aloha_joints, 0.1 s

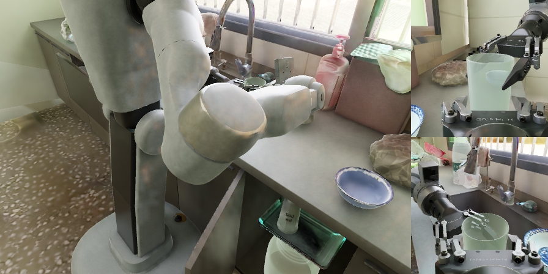R joints -126 31 66 122 44 -1 -48, 313 -218 192, 47 80 -37, 86 -50 0, 66. L joints 64 -72 12 -110 -9 21 34, 309 -231 151, 16 -97 -20, -99 -17 0, 75. Camera -354 -729 596, 54 60 -59, 75 -67 0
[1.114, -1.259, 0.212, -1.921, -0.156, 0.375, 0.596, 0.74, -2.190, 0.545, 1.151, 2.125, 0.770, -0.019, -0.845, 0.65]

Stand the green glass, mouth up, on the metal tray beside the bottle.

[1.122, -1.244, 0.200, -1.946, -0.164, 0.387, 0.594, 1.00, -2.192, 0.550, 1.166, 2.132, 0.775, -0.029, -0.851, 0.25]
